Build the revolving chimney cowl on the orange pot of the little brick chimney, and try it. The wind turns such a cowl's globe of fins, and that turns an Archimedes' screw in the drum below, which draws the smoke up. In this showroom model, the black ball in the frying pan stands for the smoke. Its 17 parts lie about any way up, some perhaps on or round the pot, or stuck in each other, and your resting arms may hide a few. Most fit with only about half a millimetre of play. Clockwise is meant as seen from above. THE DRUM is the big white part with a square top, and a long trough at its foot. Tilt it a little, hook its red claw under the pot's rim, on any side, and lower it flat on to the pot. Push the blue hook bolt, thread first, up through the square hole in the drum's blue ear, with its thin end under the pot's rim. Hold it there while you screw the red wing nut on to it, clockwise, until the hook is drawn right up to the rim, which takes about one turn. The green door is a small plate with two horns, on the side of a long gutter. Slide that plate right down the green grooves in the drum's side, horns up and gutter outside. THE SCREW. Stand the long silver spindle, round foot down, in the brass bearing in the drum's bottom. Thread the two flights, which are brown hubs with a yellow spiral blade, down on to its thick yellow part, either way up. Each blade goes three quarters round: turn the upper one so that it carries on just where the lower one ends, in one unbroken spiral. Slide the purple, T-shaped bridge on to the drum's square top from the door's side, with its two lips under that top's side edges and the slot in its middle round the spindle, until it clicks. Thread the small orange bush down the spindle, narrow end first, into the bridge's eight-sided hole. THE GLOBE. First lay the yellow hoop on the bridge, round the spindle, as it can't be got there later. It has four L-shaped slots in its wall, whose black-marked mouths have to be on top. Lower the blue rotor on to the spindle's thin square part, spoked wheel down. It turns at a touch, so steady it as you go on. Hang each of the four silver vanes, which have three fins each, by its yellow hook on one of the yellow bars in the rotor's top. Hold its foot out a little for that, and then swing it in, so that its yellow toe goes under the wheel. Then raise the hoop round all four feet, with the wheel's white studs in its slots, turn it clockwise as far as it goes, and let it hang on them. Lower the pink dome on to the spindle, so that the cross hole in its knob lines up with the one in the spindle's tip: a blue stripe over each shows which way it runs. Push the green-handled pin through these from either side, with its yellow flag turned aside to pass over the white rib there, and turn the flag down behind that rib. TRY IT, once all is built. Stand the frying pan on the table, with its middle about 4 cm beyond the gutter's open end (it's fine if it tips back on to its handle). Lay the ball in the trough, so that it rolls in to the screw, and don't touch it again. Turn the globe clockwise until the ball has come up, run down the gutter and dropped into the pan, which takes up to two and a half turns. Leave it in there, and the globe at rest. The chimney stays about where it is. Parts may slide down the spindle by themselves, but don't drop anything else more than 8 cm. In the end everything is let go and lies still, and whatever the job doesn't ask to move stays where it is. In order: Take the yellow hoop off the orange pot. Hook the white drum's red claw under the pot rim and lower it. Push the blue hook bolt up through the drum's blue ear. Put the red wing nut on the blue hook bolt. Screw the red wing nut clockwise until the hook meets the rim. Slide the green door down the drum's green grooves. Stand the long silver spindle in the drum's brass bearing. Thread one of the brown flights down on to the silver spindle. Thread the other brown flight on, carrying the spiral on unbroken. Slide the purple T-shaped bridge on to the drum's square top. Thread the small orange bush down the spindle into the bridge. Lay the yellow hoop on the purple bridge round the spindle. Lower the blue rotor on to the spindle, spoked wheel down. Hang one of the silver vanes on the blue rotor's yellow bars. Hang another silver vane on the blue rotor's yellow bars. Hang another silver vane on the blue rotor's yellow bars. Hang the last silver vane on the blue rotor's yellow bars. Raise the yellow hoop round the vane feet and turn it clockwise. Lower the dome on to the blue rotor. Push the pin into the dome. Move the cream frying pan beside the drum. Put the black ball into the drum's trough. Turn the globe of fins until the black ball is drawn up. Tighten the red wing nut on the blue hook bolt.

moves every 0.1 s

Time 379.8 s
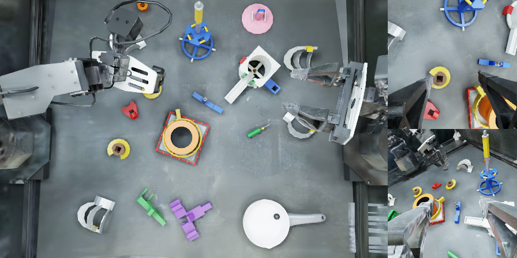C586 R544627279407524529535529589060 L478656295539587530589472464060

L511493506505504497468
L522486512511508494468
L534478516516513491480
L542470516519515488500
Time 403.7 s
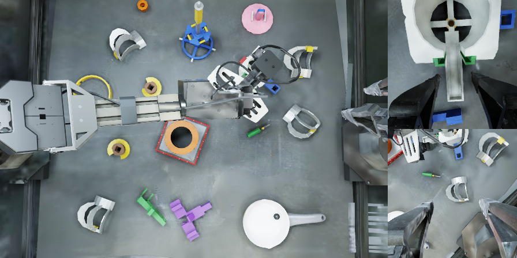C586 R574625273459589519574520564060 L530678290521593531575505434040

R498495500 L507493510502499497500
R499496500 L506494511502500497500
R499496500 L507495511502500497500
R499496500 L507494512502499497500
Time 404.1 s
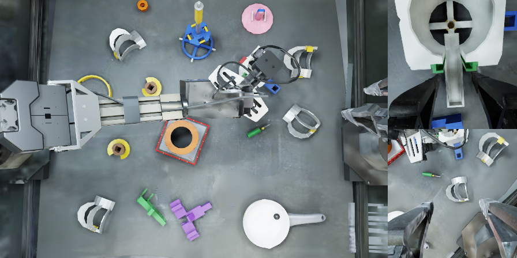C586 R574625273459589519574520564060 L531681290521593531575505434040

R499496500 L506491510502499497500
R499496500 L506488508502499497500
R499496500 L506487507502500497460
R499496500 L506487507502500497460
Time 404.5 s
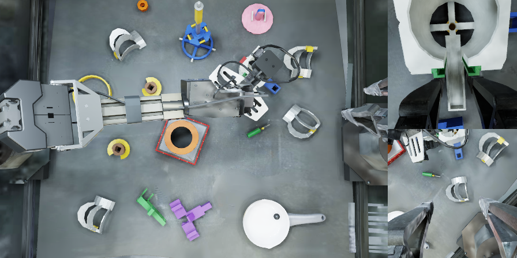C586 R574625273459589519574520564060 L531681291521593531575506434027

R499496500 L505487507501500497474
R499496499 L506487507501500497478
R499496500 L505487508501499497478
R499496500 L505488507502500497478
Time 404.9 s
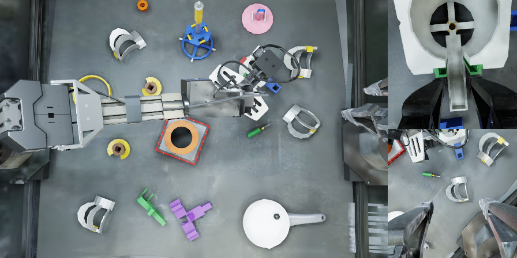C586 R574625273459589519574520564060 L531681291521593531575505434023

R499496500 L505487506502500497490
R499496500 L505487506502500497490
R499496500 L504488507501500497490
R499496500 L505487506502500497490
R499496500 L504487506502500497490
R499496500 L504487507502500497490
R499496500 L504487507502500497490
R499496500 L504487507502500497490
R499496500 L504487506
R499496499 L504487506
R499496500 L503487507
R499496500 L504487506
R499496500 L504487506
R499496500 L503487507
R499496500 L504487507
R499496500 L503488507
R499496500 L504487507
R499496500 L504487507
R499496499 L504487506
R499496500 L504487507
R499496500 L504487506
R499496500 L503487507
R499496500 L504487507
R499496500 L503488506
R498496499 L504488505
R499496500 L501475501500500498490
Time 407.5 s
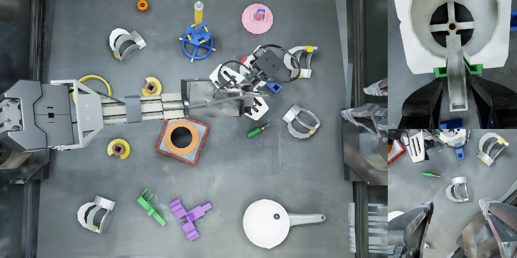C586 R574625273459589519574520564060 L532681291522592532574505433023

R499496500 L500461497500501497490
R499496500 L495449489499503497490
R499496500 L492441482498505496490
R499496500 L482441473497507496490
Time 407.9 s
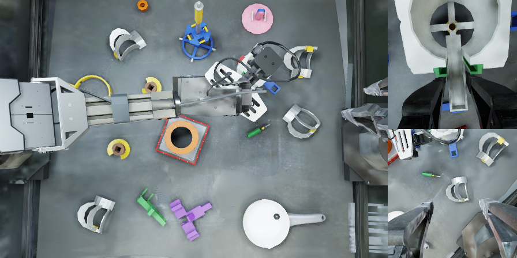C586 R574625273459589519574520564060 L527672288521594528573504432023

R499496500 L476442463495509495490
R499496500 L467445458495510495490
R498496500 L460450455494511495490
R499496500 L453456455494511496490
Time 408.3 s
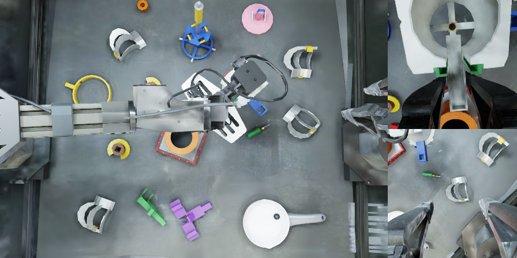C586 R574625273459589519574520564060 L514658274525595519565498424023

R499496500 L449461456493510496490
R499496500 L446469460493510496490
R499496500 L445476463494510496490
R499496500 L448486468494509497490
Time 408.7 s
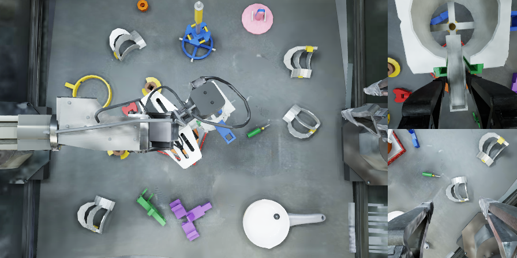C586 R574625273459589519574520564060 L495650261528596508557490418023

R499496500 L452492471495508498490
R499496500 L463501479496506498490
R499496500 L472507483497505498490
R499496500 L483511490498503498490
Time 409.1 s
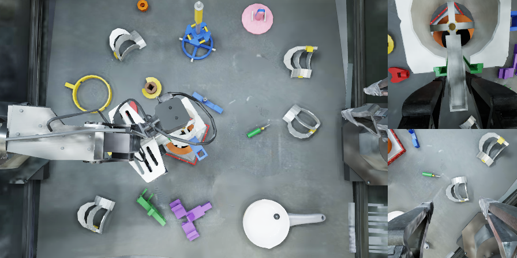C586 R574625273459589519574520564060 L482652254529596502552486416023

R499496500 L490513493499503498490
R498496499 L496508496
R499496500 L500502497
R499495500 L501498496
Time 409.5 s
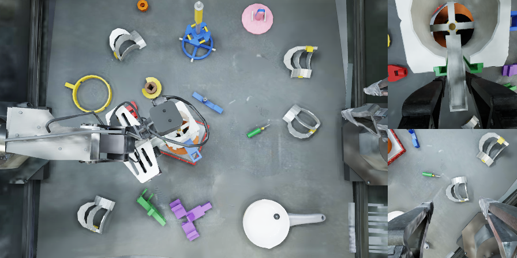C586 R574625273459589519574520564060 L480655254529596501551485415023

R499496500 L501497497
R499496500 L502496497
R499495500 L502497498
R499496500 L501497498
R499496500 L502497498
R499496500 L501497498
R499496500 L501496498
R498496500 L501497498
R499496500 L502496498
R499496500 L501497498
R499495500 L501497497
R499496500 L501497498
R499496500 L502496498
R499496500 L501497498
R499496500 L502496497
R499496500 L502496497
R499496500 L501497498
R499496500 L502496498
R499496500 L502496498
R499496500 L501497498
R499495500 L501497498
R499496500 L502496498
R499496500 L501503496501503497490
R499496500 L500508495502505495490
R499496500 L500512494501505496490
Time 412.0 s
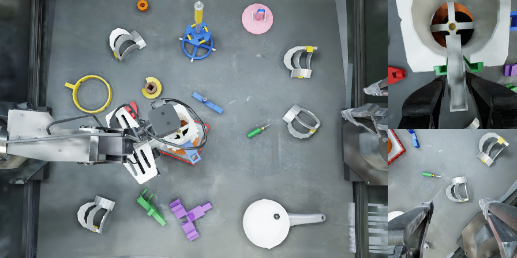C586 R574625273459589519574520564060 L479658253532595501549484414023

R499496500 L501511497501503498490
R499496499 L501511499
R499496499 L501513499
R499495500 L501510498
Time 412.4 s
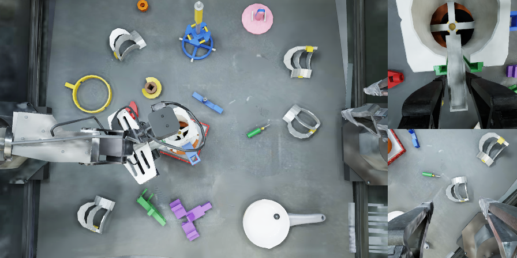C586 R574625273459589519574520564060 L480661253533594501548484414023

R499496500 L502506496
R499496500 L504502494
R499496500 L506501493
R499496500 L506500492
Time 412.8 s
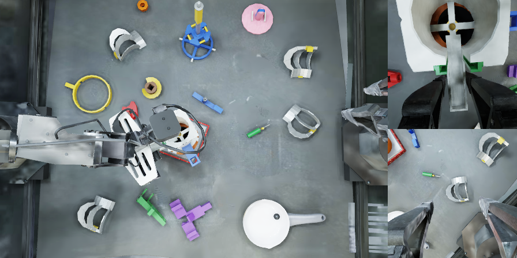C586 R574625273459589519574520564060 L480662252532595501548484414023

R499496500 L508499492
R499496500 L507500492502501499490
R499496499 L507499494
R499496500 L506499496
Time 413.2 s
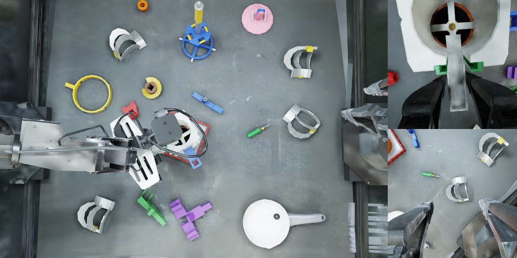C586 R574625273459589519574520564060 L480662250532595502548486414023

R499496500 L506498497
R499496500 L506498496
R499496500 L505499497
R499496500 L506498496
R499496500 L505499496
R499496500 L505498496
R499496500 L505499496
R499496499 L505498496
R499496500 L505499496
R499496500 L505499496
R499496500 L505498496
R499496499 L505498496
R499496500 L505498496
R499496500 L505499496
R499496500 L506498496
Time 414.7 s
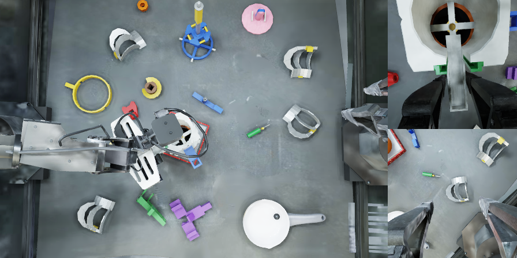C586 R574625273459589519574520564060 L481662250532595502549486414023

R498496499 L504499496
R499496500 L505498496
R499496500 L504499496
R499496500 L504498496
R499495500 L504498496
R499496500 L505498496
R499496499 L504499496
R499496499 L504498496
R499496499 L504499495502502501490
R499496500 L504500495505503502490
R499496500 L503501496506502503490
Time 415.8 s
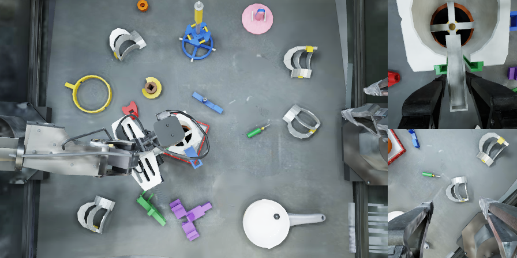C586 R574625273459589519574520564060 L481663250530595505549490413022

R499496500 L503501496506502502490
R499496500 L503499497506502502490
R499496500 L502501498506502502490
R499496500 L503499498504501501490
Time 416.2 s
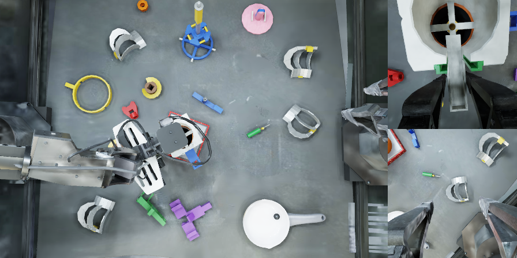C586 R574625273459589519574520564060 L481663250527596511548496412022

R499496500 L503499499
R499496500 L503498499
R499496500 L503498498
R499496499 L503499498
R499496500 L503499499
R499496500 L503499498
R499496500 L503499498
R499496500 L503499499
R499496500 L502499499
R499496499 L503499499
R499496500 L503499499
R499496500 L502499499
R499496500 L503499498
R499496500 L503499499
R499496500 L503499498
R498496499 L503499498
R499496500 L503499498
R499496500 L503499499
R499496500 L503499498
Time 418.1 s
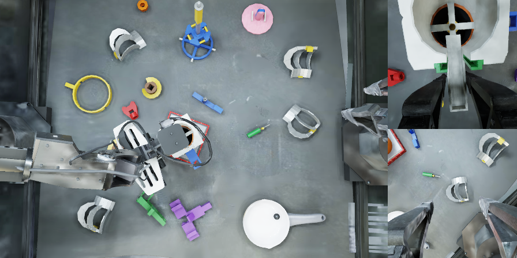C586 R574625273459589519574520564060 L481663250527596513548498413022

R499497500 L502499499
R499498499 L502499499
R499497499 L502499498
R499496500 L502499499
R499497499 L502499498
R499497500 L502499498500501500514
R499497500 L502499499500501500514
R499496500 L502498498500501499512
R499497500 L501500499
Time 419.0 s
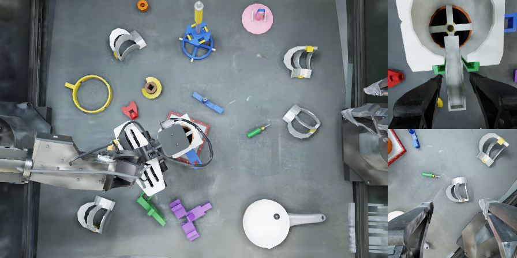C586 R574625273459589519574520564060 L481663250527595512548498412035

R499497500
R499497499
R499497500
R484502494499495503471 L498491500
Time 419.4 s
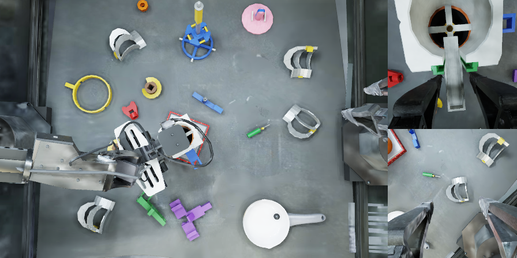C586 R573625273458589519574521564055 L481663250527595512548498412035

R469507489497490506471 L496482498
R454513481496485509483 L495471497
R448517477495484511500 L494467497499500498500
R444521472495484513500 L487464498
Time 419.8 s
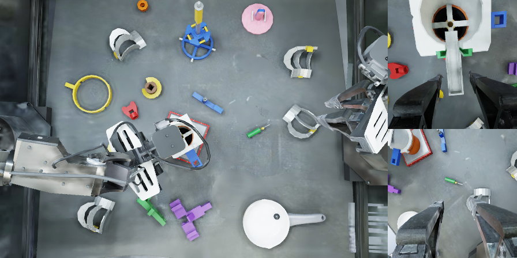C586 R560627269448585510561530573032 L479656249526596512548498412035

R441521469494485514500 L482462499498501497500
R442525467495487515500 L474459499497502496500
R443526468495490516500 L467459501497502496500
R449530472498495515500 L457462501496503496500
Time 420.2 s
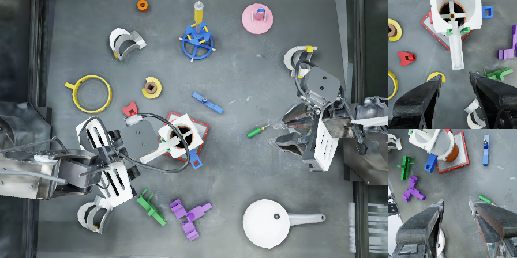C586 R536637257431572495540544580032 L470640249532594509546492412035

R455533478500499515500 L452465501495503496500
R465537486504502512500 L449471501495504495500
R473540494507506510500 L448476500495504496500
R485543504513509508500 L450483500496504496500
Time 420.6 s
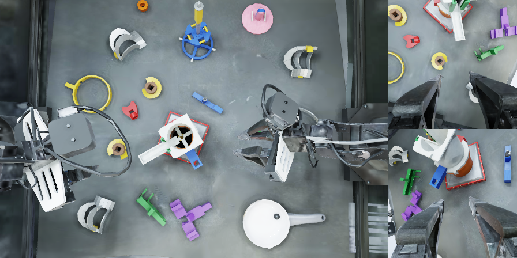C586 R523650253421562501536545582032 L453628248540592501540484410035

R494543511517510506500 L454488500496504497500
R506541521521513502500 L460494499497504497500
R514539526524513500500 L464498499497504498500
R518531529525512499500 L470501499498504499500
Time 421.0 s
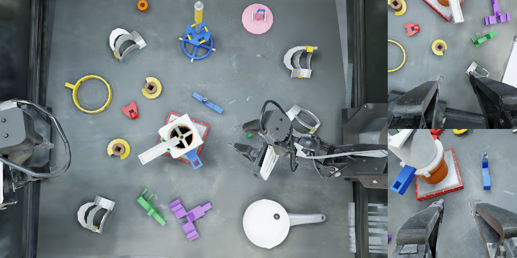C586 R523665260422556527546523585032 L439624248546589495534477409035

R519524529524510498500 L474503498498504500500
R513516526519507498500 L485505499
R507512523515505499500 L494505500
R502510517510502499500 L498506500
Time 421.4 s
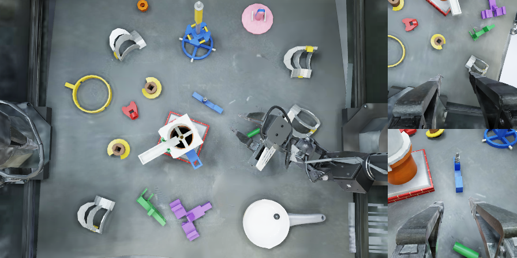C586 R527672269426550545554503584032 L434623247548588492531475408035

R496508513506501500500 L499507501
R496503509 L500506501
R497498505 L500507501
R499496501 L500507501
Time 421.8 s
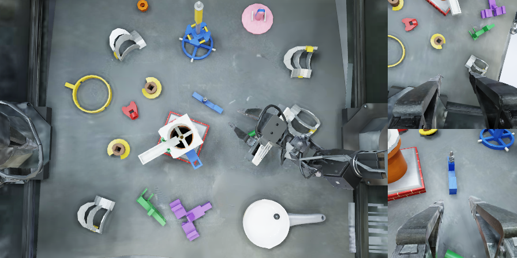C586 R526674271427549548554499584032 L434623247548588492530475408035

R499495500 L500507501
R499495500 L500507501
R499495500 L500506501
R499495500 L500506501
R499495500 L500507501
R499496500 L500506501
R500495500 L501506501
R499495500 L500506501
R499494500 L500507501
R499495500 L500506501
R500495500 L501506501
R500495501 L501506501
R500495500 L500507501
R500495500 L501506501
R500495500 L500506501
R499495500 L500506501
R500495500 L500506501
R499494500 L501506501
R500495500 L500506501
R500495500 L500506501
R500495500 L501506501
R500495500 L501506501
R493499504 L501506501
R486504508 L501506501
R483506511 L501506500
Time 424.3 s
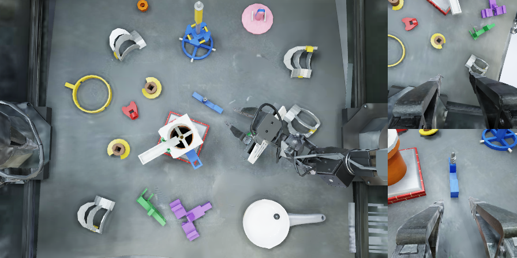C586 R524676272427548548554499584032 L434623247547588492530475408035

R485505510 L501506501
R487503508 L501505501
R492500505 L501505501
R494499504 L500505501
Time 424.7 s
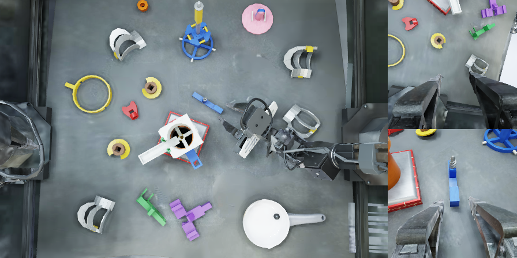C586 R520679276427548548554499584032 L434623247547588492530475408035

R493498503 L500505501
R493498504 L500505501
R493499505 L501505501
R492498504499499502500 L500505501
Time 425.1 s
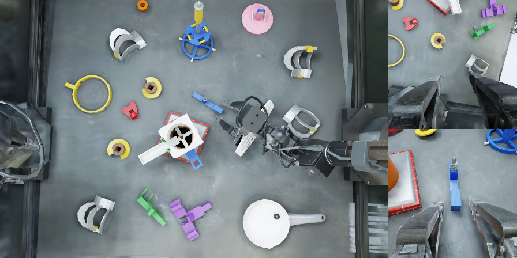C586 R517680277427548548554499584032 L434623247547588492530475408035

R493498504 L501505501
R496496503 L500505501
R498495502 L500505501
R498494500499500502468 L501505501
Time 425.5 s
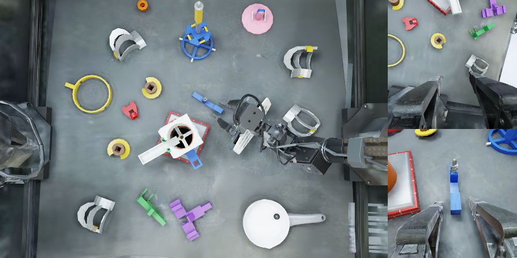C586 R516681278426549547553499585025 L434623247547588492530475408035

R498494500499500502468 L501505501
R499495501499501502482 L500505501
R499495501499501502489 L501505501
R500495500499501502489 L501505501
R500495501500501501489 L501505501
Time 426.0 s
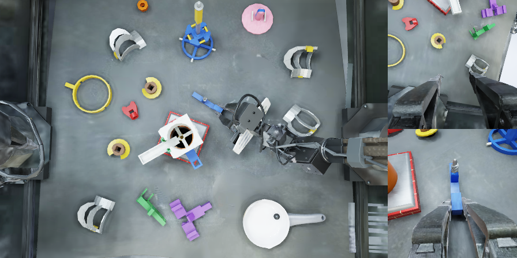C586 R516681278426549547554499584012 L434623247547588492530475408035

R500495500 L501505501
R499495499 L500505501
R499495499 L501505501
R500495499 L500505501
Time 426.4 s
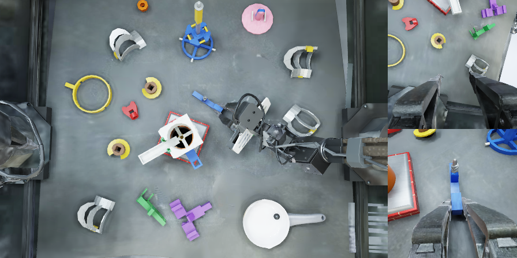C586 R516681278427549548554499584013 L434623247547588492530475408035

R499494499 L500505501
R500495498 L501505501
R500495499 L501505501
R499494499 L501505501
R500495499 L500505501
R500495499 L500506501
R499495498 L500505501
R500495499 L501504501
R499494498 L500505501
R499494499 L501505501
R499494499 L501505501
R500495499 L501505501
R499494498 L501505501
R499494499 L501505501
R500496498 L501505501
R500495499 L500505501
R500495499 L501505501
R499494499 L500505501
R499494498 L501505500
R500495498 L500505501
R499495499 L500506501
R501482497500500503490 L501505501
R503470494500500503490 L501505501
R507459489501501505490 L500505501
R511456484501503506490 L501505501
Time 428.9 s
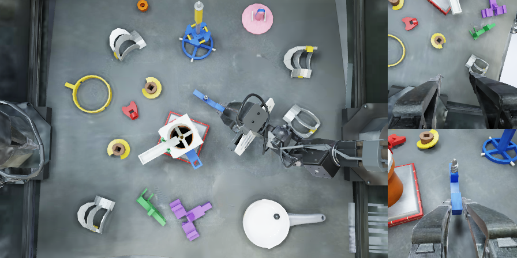C586 R516675278427547550555499583013 L434623247547588492530475408035

R511458477500506508490 L500506501
R510459473500508509490 L500505501
R507468466499512508490 L501505501
R503475461498515508490 L501505501
